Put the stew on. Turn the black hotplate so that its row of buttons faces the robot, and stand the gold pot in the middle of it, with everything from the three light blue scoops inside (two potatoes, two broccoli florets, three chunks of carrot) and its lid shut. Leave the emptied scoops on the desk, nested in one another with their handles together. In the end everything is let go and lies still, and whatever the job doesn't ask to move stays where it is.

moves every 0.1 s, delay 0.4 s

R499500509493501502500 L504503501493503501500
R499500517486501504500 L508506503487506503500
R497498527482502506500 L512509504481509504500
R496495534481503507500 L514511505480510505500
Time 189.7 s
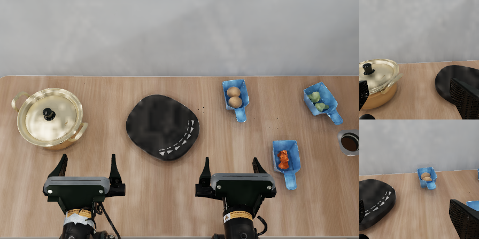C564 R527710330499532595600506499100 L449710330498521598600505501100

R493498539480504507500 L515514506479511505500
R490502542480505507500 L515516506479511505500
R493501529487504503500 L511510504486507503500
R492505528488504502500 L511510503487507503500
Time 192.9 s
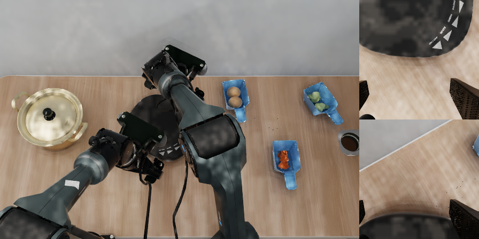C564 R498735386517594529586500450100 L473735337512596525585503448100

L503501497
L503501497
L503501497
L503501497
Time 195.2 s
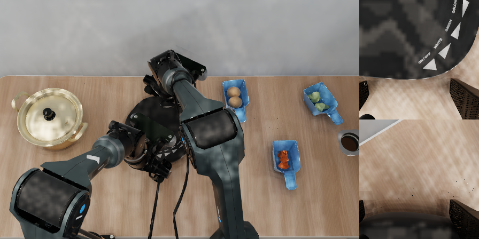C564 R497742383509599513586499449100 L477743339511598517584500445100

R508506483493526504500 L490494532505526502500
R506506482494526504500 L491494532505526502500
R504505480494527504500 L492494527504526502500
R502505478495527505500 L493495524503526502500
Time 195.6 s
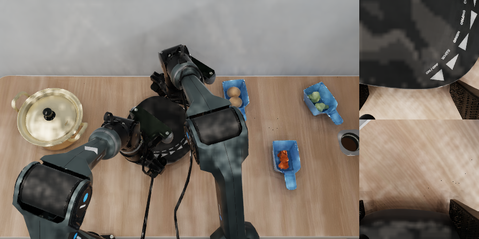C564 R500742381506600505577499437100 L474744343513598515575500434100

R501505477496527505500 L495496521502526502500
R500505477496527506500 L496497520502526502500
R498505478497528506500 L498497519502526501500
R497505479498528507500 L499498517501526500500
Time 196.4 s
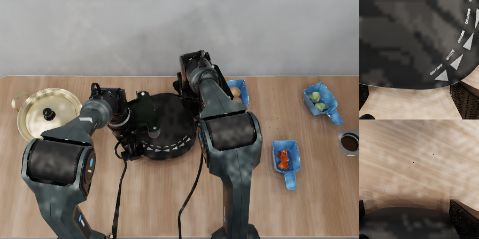C564 R509742373501600499533499406100 L467743356514599505527501404100

R503502495500506501500 L495499498499504501500
R507499497500503500500 L491497496
R509483498501501500500 L492484496498498501500
R510467499503498499500 L493470497498493501500
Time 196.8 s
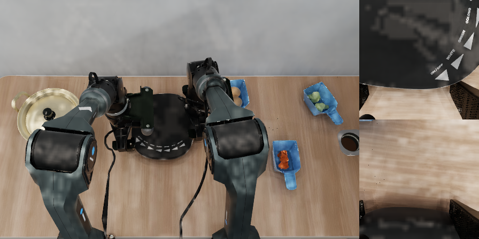C564 R511743368498600498509499400100 L466743362514599502503502400100

R514465500506492496500 L495458499498485500500
R517470502509487493500 L495453499497479500500
R515483502508489493500 L494467498498483501500
R516489500508487492500 L494482497495466501500
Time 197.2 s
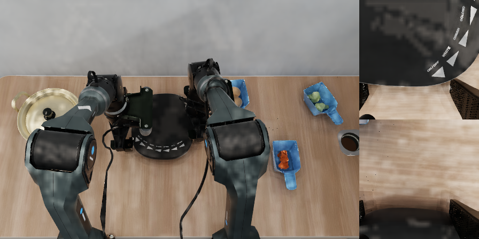C564 R511741367498600499507499400100 L465741361514599500502500400100

R517492500510485491500 L493493498493448501500
R518491502512481489500 L494496499491433500500
R518491503513480489500 L494497500490428500500
R517491504513479489494 L494497500490427500500
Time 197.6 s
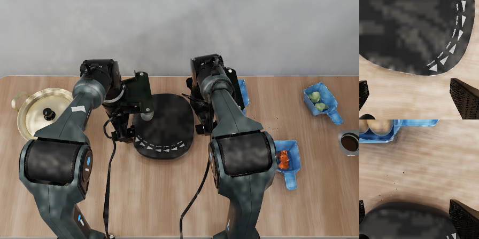C564 R515731368503600507517506402100 L465730361515599500521497402100

R517492504513479489494 L495498500489426499500
R516492504513479489490 L490493509495445501500
R516492504513479489492 L484487517500463503500
R516493504513479489489 L474482522504476506500
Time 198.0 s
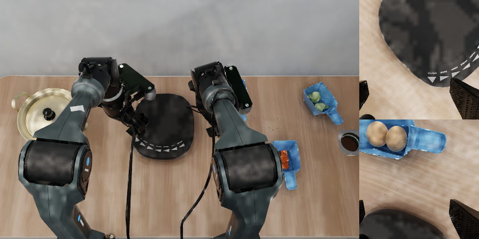C564 R520729369510598519536514408099 L465728360514599500578489439100

R516493504513479489492 L465480521505479508500
R513494503509485492500 L470486513504484507500
R513494503509485492492 L467488510504484507500
R514495503510484491492 L462487509504482507500
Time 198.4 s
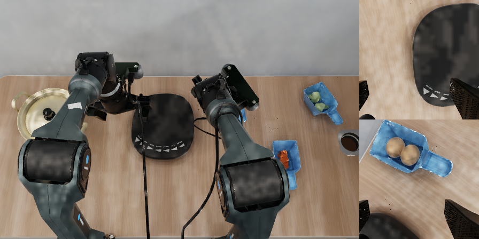C564 R524726369515593534557520421086 L464726363512599503599488492100

R511496502508487493500 L469488507504486506500
R511496502509486493492 L464487506504484507500
R512496502510484492493 L459486505505482508500
R510497501508486493500 L467488504505485506500
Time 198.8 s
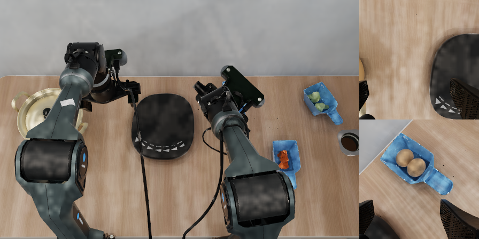C564 R528725370516587546572522434076 L455721368505599509599495510100

R509498502509485492492 L463488503505484506493
R510499501510483491492 L458487503506482507493
R508499501508486493500 L466488503506485506500
R507500500509485493492 L462488502506484507495
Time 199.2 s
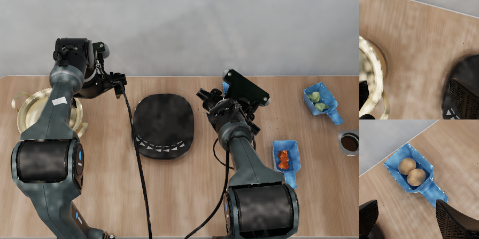C564 R531724371514582555583521448067 L446719370497599512597500526100

R508501500510483492492 L458489503508482507495
R506501499508486494500 L466490504507486506500
R504501499508484493493 L462492505509484506500
R505502499510482492493 L457493505509482507500
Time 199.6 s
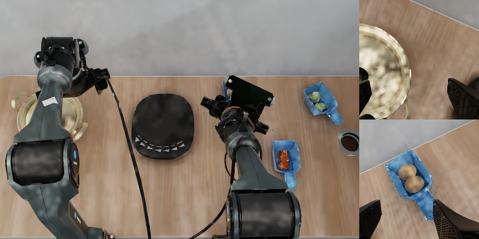C564 R534725371511576564591518464057 L435717370488598513590505543091

R503501498508486493500 L466494505508486505500
R503503497509485493500 L462497503508484505493
R505505496509484493500 L458501503508482506493
R503505497507487494500 L466501503507486505500
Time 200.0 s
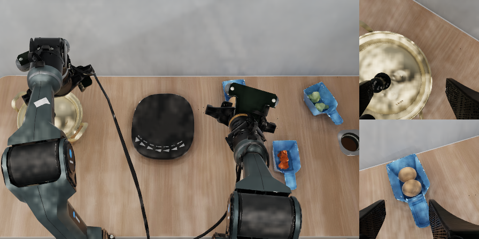C564 R536726371504570572597513482047 L425716371481597516582507557089

R500505496507486493500 L466504502506486505500
R500505496507487494500 L467505501506486504500
R501505495507487494500 L468506501506486504500
R499504496505490496500 L476504501505490503500
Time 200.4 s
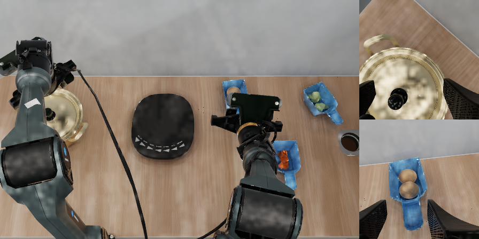C564 R538727370499564577600508495047 L415716372475595518572506569083

R497502497503494498500 L479504500504491503500
R496501497502497499500 L481504501504492503500
R497501497 L481505501503492503500
R498501497 L483504501503493503500
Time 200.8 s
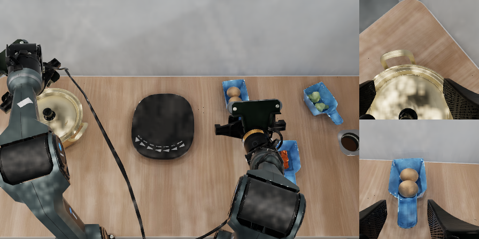C564 R539728369493559581600501508047 L407718372469593519561504579083

R498501498 L484503500503494502500
R499500498 L484501501504494502500
R500501499 L484501501504494503500
L484501501504494503500
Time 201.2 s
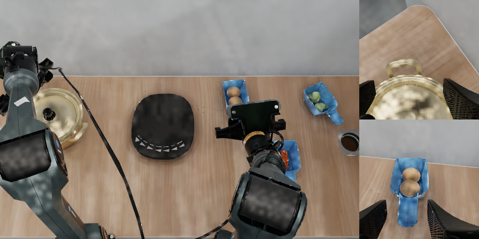C564 R538729369491558581599498512047 L403720373467593518555503584083

L487501501503496503500
L490500501502498502500
L492499501
L493498500
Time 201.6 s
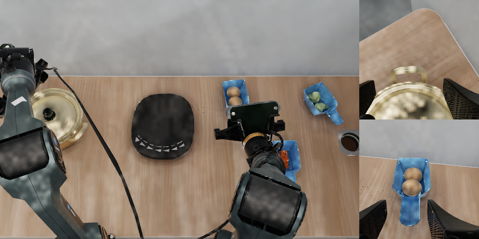C564 R538729368490557581599499513047 L400722373465592518550502587083

L493498501
L493497501502499502500
L494497501
L496498500
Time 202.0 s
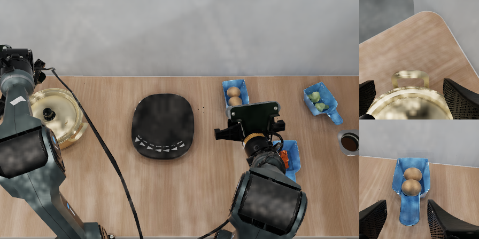C564 R538729368490557582599499513047 L399722373464592517548502588083

L498499500
hold
hold
hold
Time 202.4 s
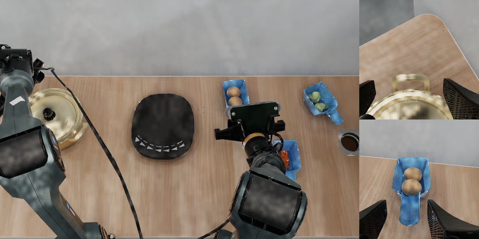C564 R538729368490557582599499513047 L398722373463591518547502588083

hold
L499510502500501500500
L497521505501502500500
L498519504
